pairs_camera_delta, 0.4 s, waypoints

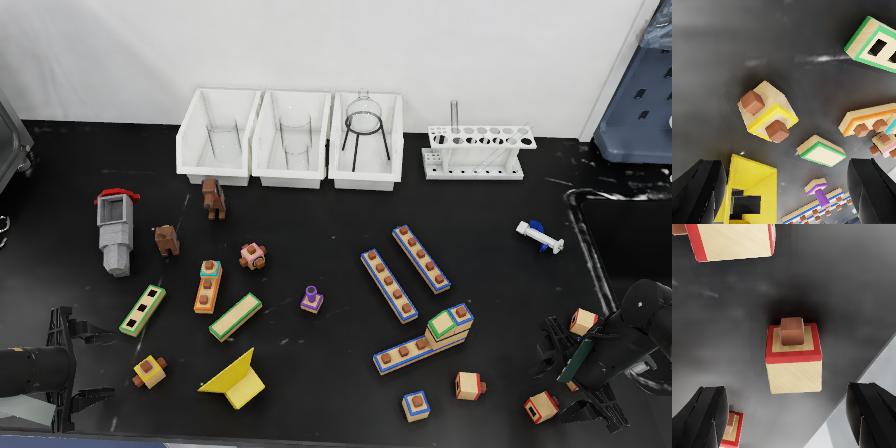R 320 247 715, -27 68 68, 35 73 -59, 55. L -337 206 708, 43 19 88, -17 -94 29, 60. Camera 766, 0 -65 -76

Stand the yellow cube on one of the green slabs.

R: position x=+0 y=+0 z=+0 rotation rx=+0.0 ry=+0.0 rz=+0.0 grip=+1 | L: position x=+5 y=+18 z=+7 rotation rx=-8.8 ry=-0.2 rz=-29.1 grip=+1
